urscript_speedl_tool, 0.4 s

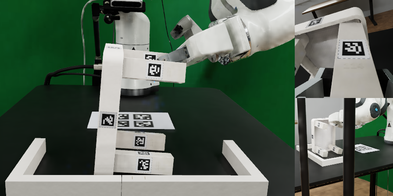R 33 93 661, -93 32 -19, -10 28 96, 31. Camera 276, 1 24 97, 100 -3 0

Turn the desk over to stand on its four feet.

speedl(in_tool([-0.002, -0.002, 0.001, 0.00, 0.01, 0.00]), a=5)
rq_move(255)
